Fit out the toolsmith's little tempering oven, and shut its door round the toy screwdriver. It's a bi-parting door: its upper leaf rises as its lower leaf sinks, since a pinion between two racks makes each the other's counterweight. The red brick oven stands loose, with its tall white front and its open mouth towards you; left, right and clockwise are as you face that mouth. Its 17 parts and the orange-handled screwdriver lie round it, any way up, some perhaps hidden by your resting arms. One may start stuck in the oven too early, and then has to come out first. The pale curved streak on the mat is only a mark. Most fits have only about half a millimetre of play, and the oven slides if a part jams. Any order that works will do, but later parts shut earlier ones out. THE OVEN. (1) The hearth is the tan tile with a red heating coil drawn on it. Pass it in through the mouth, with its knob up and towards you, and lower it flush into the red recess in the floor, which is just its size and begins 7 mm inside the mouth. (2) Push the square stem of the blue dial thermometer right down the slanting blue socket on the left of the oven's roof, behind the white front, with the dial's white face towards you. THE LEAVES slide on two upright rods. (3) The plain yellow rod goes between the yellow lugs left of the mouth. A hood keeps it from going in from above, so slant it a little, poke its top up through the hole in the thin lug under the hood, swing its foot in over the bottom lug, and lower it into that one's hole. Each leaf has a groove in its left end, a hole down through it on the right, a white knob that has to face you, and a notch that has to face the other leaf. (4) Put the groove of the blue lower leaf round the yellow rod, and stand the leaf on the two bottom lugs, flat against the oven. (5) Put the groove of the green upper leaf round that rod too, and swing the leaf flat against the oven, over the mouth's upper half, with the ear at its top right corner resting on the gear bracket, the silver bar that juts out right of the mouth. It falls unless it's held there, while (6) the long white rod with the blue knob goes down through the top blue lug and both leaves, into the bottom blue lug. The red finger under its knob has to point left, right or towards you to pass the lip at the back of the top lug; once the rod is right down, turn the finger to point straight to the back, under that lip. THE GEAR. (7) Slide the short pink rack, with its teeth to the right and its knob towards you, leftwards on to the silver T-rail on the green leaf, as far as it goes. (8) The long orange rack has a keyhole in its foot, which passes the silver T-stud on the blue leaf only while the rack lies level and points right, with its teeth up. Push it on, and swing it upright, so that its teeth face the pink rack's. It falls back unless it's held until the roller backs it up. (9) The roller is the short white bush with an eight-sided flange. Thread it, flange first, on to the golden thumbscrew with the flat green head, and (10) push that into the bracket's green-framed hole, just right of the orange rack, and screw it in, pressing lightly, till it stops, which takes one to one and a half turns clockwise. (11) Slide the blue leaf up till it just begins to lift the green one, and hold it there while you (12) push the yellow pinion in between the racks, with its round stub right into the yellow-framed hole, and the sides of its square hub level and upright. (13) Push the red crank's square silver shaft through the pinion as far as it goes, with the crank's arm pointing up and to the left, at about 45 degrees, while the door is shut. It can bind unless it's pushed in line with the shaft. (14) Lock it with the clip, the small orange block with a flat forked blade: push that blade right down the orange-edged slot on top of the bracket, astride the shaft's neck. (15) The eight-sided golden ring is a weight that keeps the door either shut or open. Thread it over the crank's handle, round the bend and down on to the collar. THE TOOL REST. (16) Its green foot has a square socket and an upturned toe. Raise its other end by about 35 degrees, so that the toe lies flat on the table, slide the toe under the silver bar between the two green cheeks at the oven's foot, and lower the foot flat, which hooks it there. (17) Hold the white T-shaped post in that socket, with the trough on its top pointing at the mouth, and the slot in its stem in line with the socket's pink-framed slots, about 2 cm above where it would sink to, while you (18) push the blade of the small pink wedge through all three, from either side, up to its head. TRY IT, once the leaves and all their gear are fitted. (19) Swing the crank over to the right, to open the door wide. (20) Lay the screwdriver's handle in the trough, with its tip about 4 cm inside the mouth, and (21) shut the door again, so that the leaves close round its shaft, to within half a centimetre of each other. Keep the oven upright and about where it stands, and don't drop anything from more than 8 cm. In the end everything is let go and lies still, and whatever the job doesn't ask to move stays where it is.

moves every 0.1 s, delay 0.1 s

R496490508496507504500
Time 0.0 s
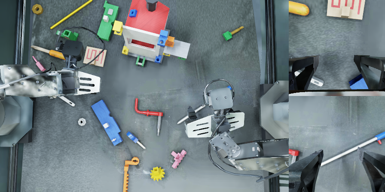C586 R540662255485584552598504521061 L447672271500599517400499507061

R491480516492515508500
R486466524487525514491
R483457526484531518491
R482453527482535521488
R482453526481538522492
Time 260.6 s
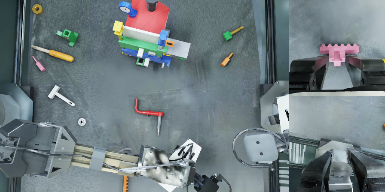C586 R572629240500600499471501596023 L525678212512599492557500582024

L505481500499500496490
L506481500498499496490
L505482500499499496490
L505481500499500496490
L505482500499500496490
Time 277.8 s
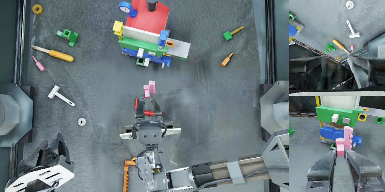C586 R500644263494525597600495508011 L443627233491579561582471550037

R518502542523526501490 L475504503470468485500
R513496537515517502490 L473504502470468486500
R510495531509509502490 L473504501470468486500
R505494518505504502490 L474504501474472487500
R503494508503502502490 L474504500477476489500
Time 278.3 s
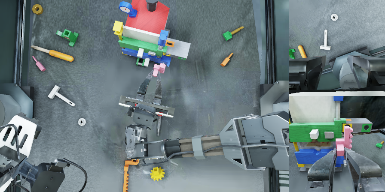C586 R505647278522501598598497479011 L431627235494599516541488590037

R503495503 L484504499486485494500
R503495503 L494505498493493498500
R502495502 L500505497498498501500
R502495502 L501505497
R502495502 L501504497
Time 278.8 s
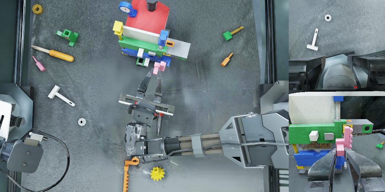C586 R505647279522500598598497478011 L425627235502600500526499597037

R502495502 L501504498
R502494502 L502504498
R502496502 L501504498
R502497501 L502504498
R502497502 L501504498
R501498501 L501504498
R501497501 L501504498
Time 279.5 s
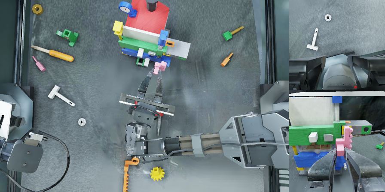C586 R505646279522499598597498478011 L425627235502600500526499597037

R501497501 L502504498
R500497501 L502505497
R501497501 L501504498
R501498501 L501504499
R501498502 L501503499
R501498502 L501503499
R501498501 L502503499
R501497501 L501503499
R501497502 L501503499
R501497501 L501503499
R501498501 L501503499
R500498501 L501503499
R501498502 L501503499
R501497503 L501503499
R501497505 L501503498
R501497507 L501503499
R501497506 L501502500
R501497507
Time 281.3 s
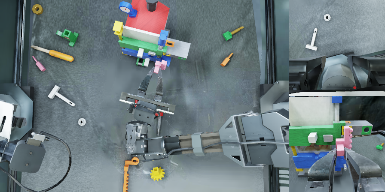C586 R506646280523499597597497477011 L426627235501600500525500597037

R501496506
R501495507
R501495506
R501495506
R501495506
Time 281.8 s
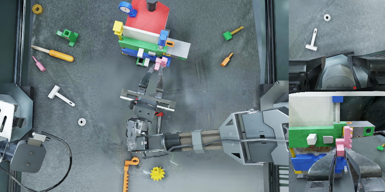C586 R506647282523499597597497477011 L426628235501600500525500597037

R501495507
R501495506500499501490
R501495505
R500495502
R500496501
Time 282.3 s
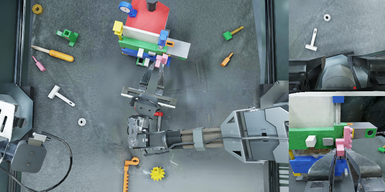C586 R506646284522498598598497478011 L426628234501600500525500597037

R500495501
R500495501
R500495501
R499496501
R499496501
R499496501
R500496501
R500496501
R500496501
R500496501
R500497501
R500498501
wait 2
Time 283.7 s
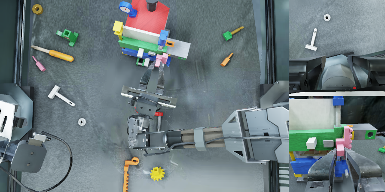C586 R506645284522499598598498478011 L426628234501600500525500597037

hold
R500498501
R500498502
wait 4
R500500501
R501500501
R501500502
R501500502
R500499503
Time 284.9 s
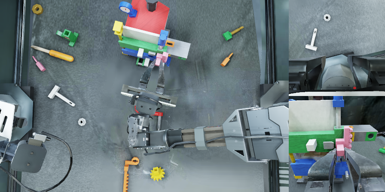C586 R506645285522499598598498478011 L426628234501600500525500597037

R500499503
R500500503
R499500503
R499500504
R499500504
R498500504
R498500504
R497500504
R497500504
R497501504
